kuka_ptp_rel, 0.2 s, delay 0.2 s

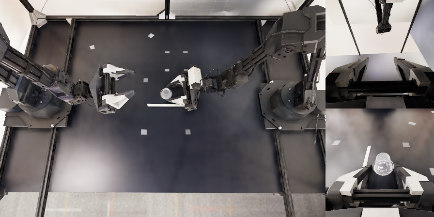R joints -13 29 48 -19 -55 4, 49 -10 12, -7 92 -38, 100 7 0, 48. L joints -8 5 70 -11 -95 -177, -7 104 227, 6 -94 35, 100 7 0, 57. Camera -265 8 766, 31 1 -95, 1 -100 0

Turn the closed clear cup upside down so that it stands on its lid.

R: PTP_REL {A1 -1.20, A2 -3.07, A3 4.05, A4 -1.18, A5 -0.83, A6 -0.01}
R: GRIP(58.2)
L: GRIP(58.2)
